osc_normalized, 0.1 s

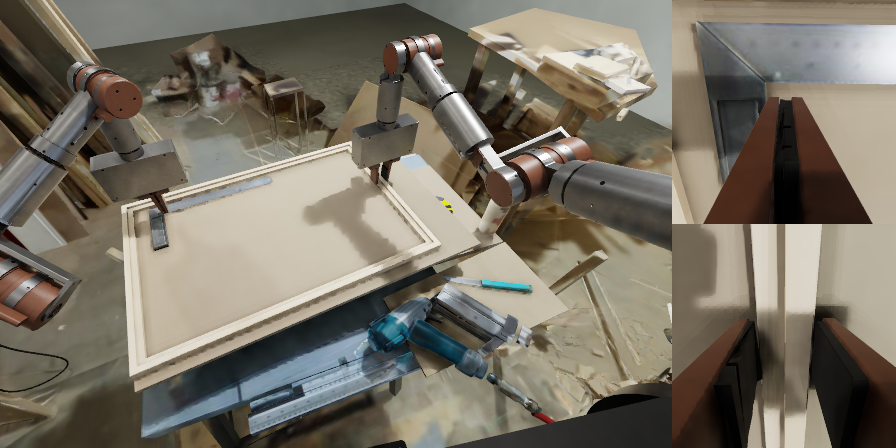R 749 -235 106, 0 -1 -100, 27 -96 1, 23. L 719 277 123, 4 2 -100, 27 -96 -1, 0. Base. Head -11 49. Camera 154 -13 632, 65 -12 -75, -18 -98 0

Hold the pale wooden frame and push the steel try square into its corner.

[0.000, 0.000, 0.000, 0.000, 0.000, 0.000, 0.55, -0.001, -0.009, -0.029, -0.007, 0.030, 0.008, 1.00, 0.000, 0.000, 0.000, 0.000, 0.000]
